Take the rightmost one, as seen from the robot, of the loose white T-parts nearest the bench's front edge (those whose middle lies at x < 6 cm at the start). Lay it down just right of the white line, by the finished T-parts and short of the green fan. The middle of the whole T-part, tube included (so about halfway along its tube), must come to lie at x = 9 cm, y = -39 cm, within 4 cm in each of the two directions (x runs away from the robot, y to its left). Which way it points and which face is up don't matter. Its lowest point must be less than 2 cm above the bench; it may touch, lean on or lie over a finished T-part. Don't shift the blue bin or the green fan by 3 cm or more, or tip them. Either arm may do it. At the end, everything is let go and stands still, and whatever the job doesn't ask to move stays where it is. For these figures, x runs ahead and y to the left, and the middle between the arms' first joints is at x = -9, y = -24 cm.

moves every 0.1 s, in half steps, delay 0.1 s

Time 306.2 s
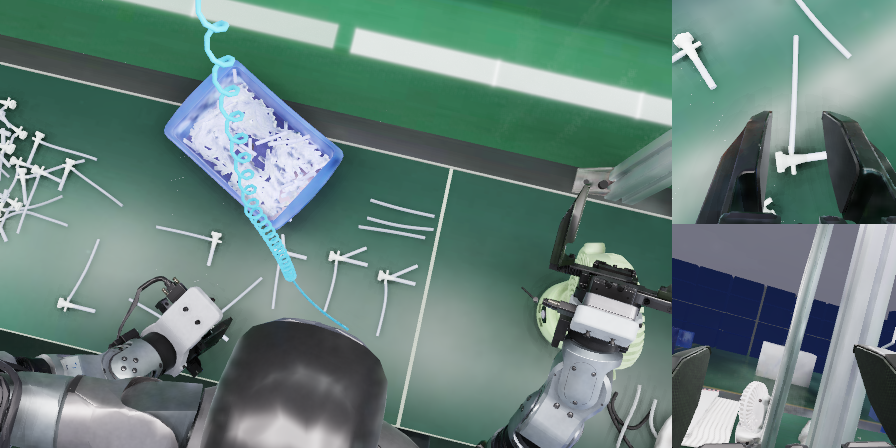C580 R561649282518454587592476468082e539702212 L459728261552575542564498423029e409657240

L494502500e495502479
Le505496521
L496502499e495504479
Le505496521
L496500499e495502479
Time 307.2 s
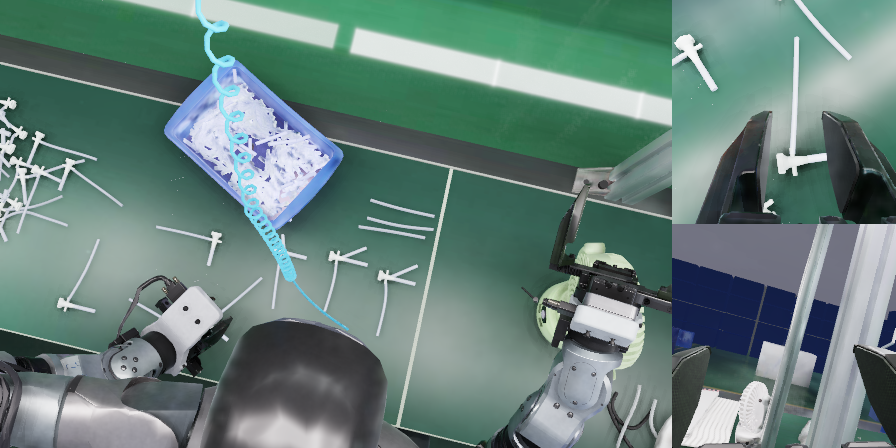C580 R561649282518454587592476468082e539702212 L459728261552575541564498423029e409657239

L494502500e494504477
Le492506463
Le488516421
L506496509504506501500e495520425
Le500524421
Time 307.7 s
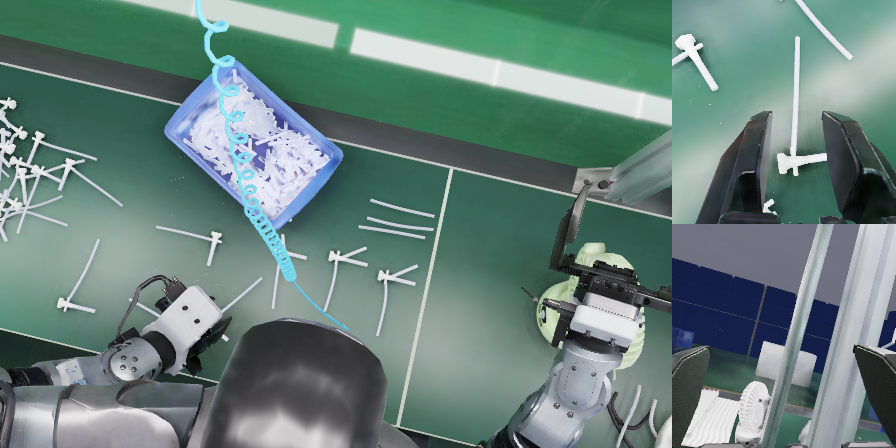C580 R561649282518454587592476468082e539702212 L459728261551575543566497425029e408658233

L497502495e507528416
L493502496e514532412
L491502498e521538412
L493502498e529544414
L494502500e536548416
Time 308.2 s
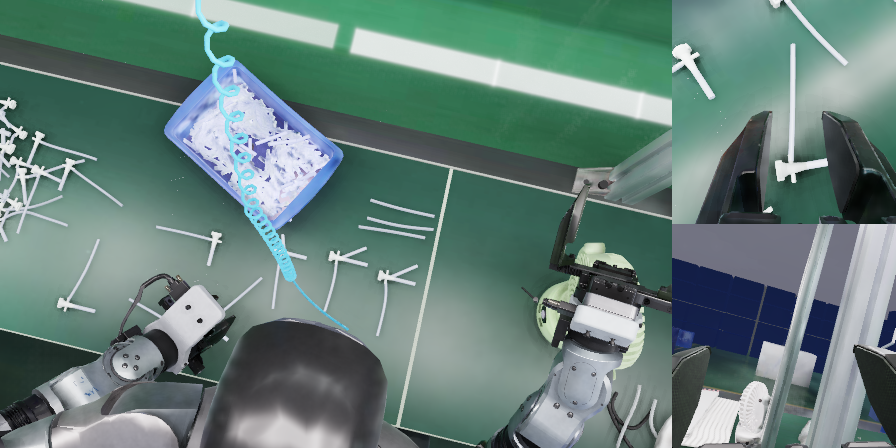C580 R561649282518454587592476468082e539702212 L460728261552574542565497424029e410666217

L496502499e544550423
L496502499e551552427
L495502497
L496502499
hold
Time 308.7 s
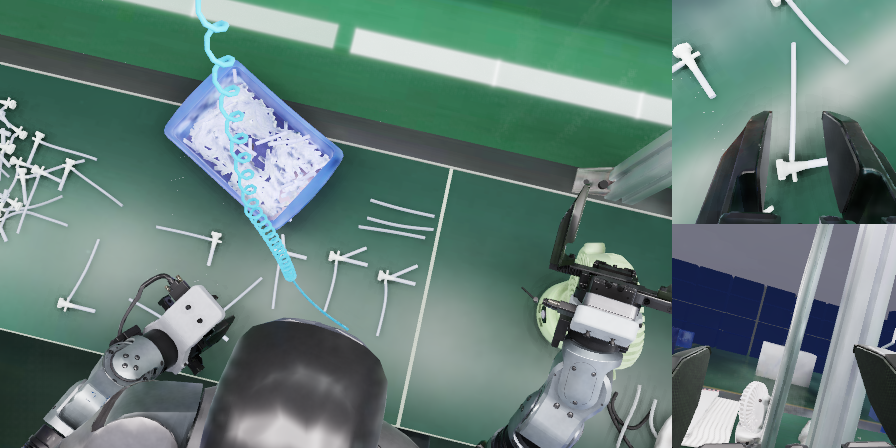C580 R561649282518454587592476468082e539702212 L459728261552575541564498423029e416673206

hold
hold
hold
hold
hold
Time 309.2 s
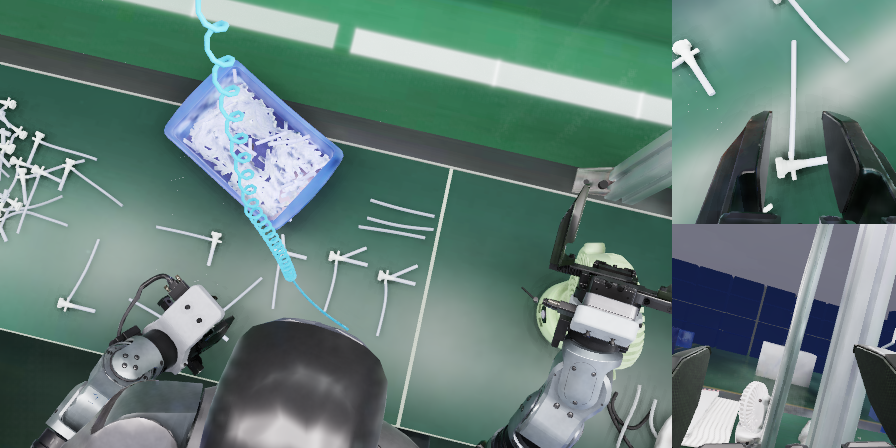C580 R561649282518454587592476468082e539702212 L459728261551575541565497424029e417674205

hold
hold
L500502502
L500506502501498498500
L500510502
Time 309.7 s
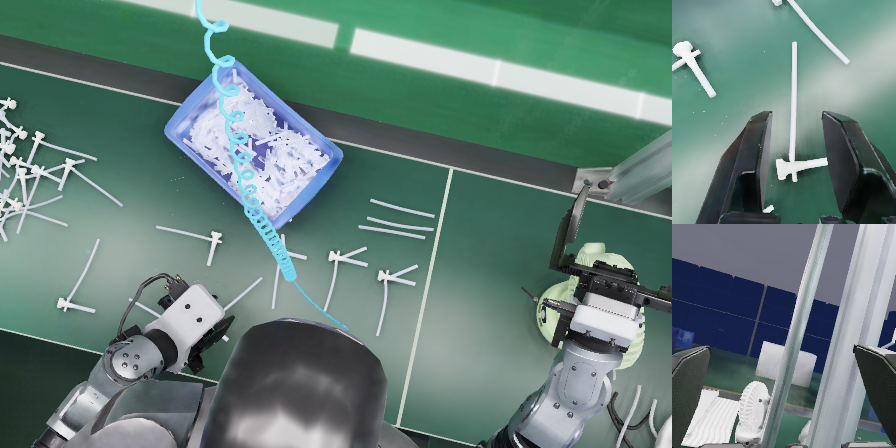C580 R561649282518454587592476468082e539702212 L459728261552575542566497425029e418674205

L502510501
L502510501
L502512501500498498500
L502512501e492500510
L502510501e491498513
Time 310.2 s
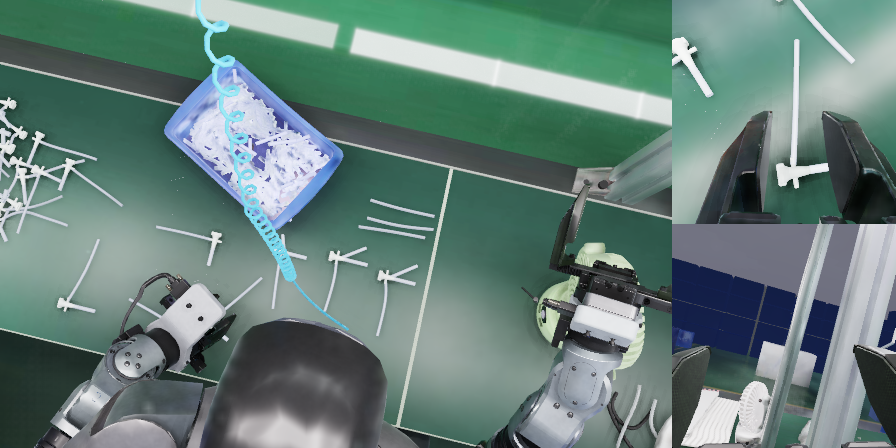C580 R561649282518454587592476468082e539702212 L460731262552574543566497425029e418676205

L502510500
L502510501
L502512500
L500510500
L500512500
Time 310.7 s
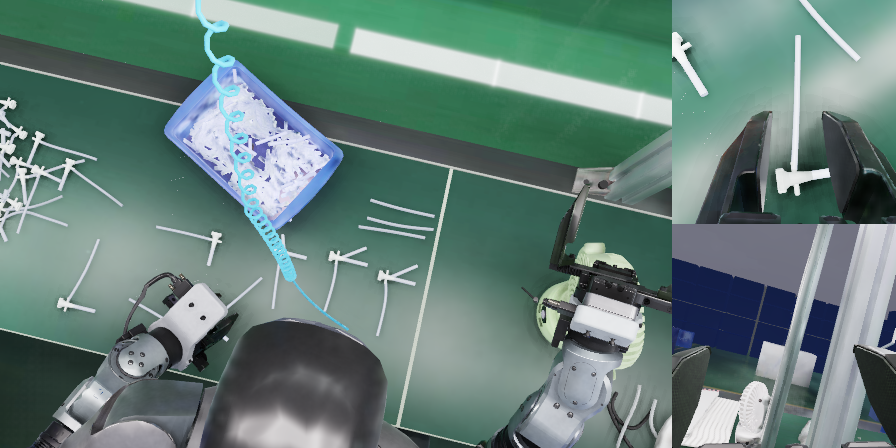C580 R561649282518454587592476468082e539702212 L460733262552574542566496425029e417677207

L500512500
L500512500
L500512500e494498510
L500512500e492498510
L501510498
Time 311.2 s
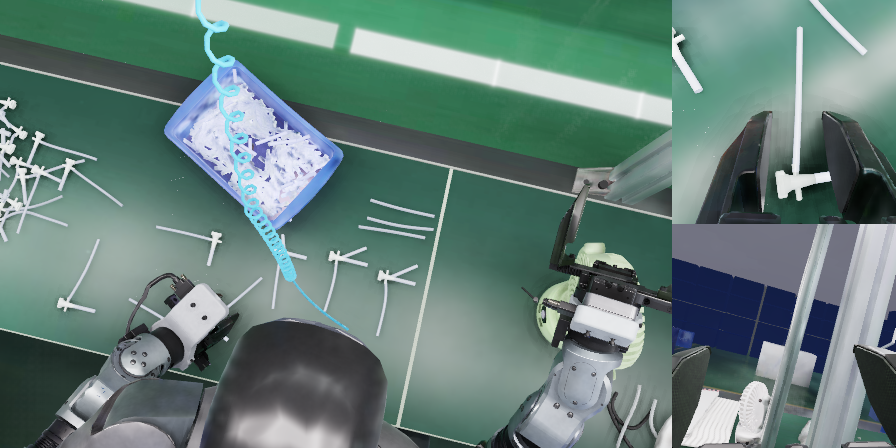C580 R561649282518454587592476468082e539702212 L460735262552574543566497425029e417677208

L500500500500500500500
L500500500500500500500
hold
hold
L500500500500498500472
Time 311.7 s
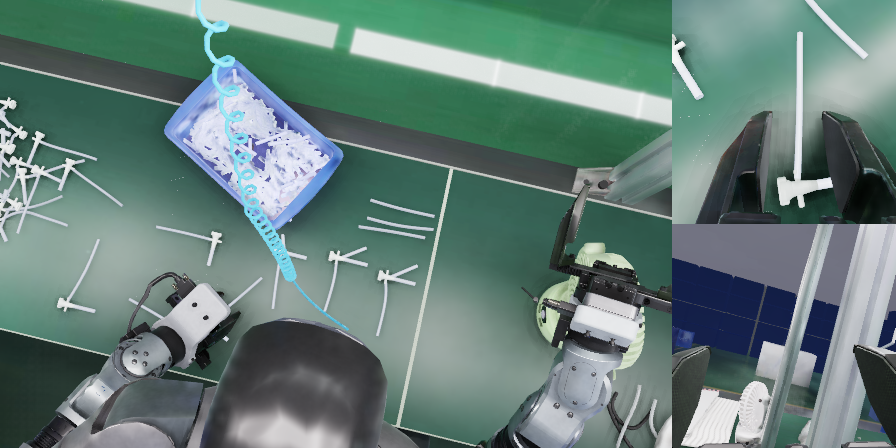C580 R561649282518454587592476468082e539702212 L460735263553573543566498425029e416677209

L500502500500498500472
L500502498500500500484
hold
hold
hold
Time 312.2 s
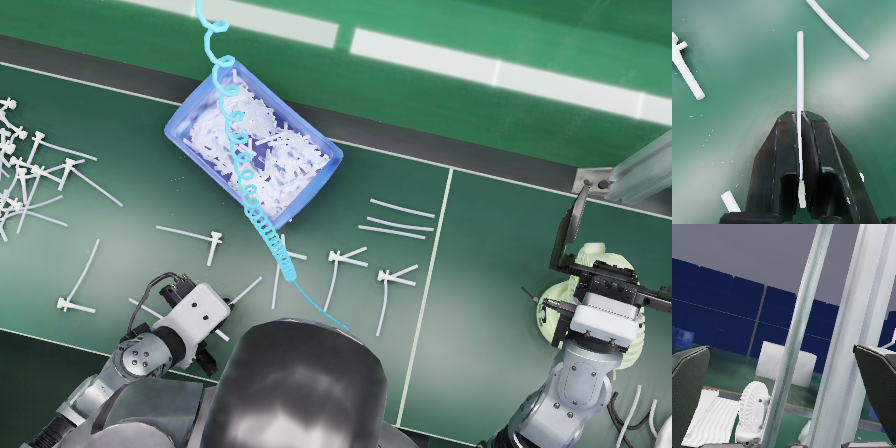C580 R561649282518454587592476468082e539702212 L460735263552573544566498425003e416677208

L500484500
L500468498
L500444500
L501430506
L502448508
